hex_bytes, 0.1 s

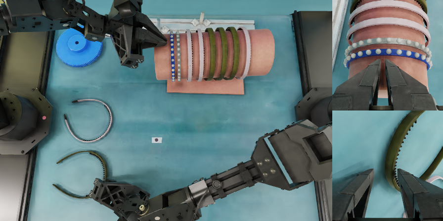R -177 671 -33, -63 74 25, -70 -68 22, 27. L -20 479 301, 84 54 5, 5 1 -100, 0. Camera 690, -2 96 26, 100 2 0

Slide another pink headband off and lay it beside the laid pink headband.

7F67FA80B8008008009358008008007F380080CFFF
